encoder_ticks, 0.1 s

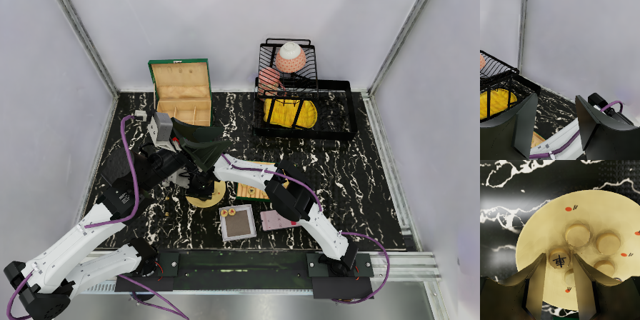R joints 60 134 109 -44 -13 -29, 238 142 22, -1 41 -91, 100 2 0, 31. L joints -44 50 54 15 14 -18, 195 44 445, 49 -81 32, -87 -45 21, 44. Camera -163 -6 950, 51 1 -86, 0 -100 -1
2727,3570,3289,1545,1905,1719,31,1546,2617,2665,2224,2210,1838,44

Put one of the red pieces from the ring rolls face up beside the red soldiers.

2727,3550,3357,1455,1907,1725,31,1546,2617,2665,2223,2210,1838,45
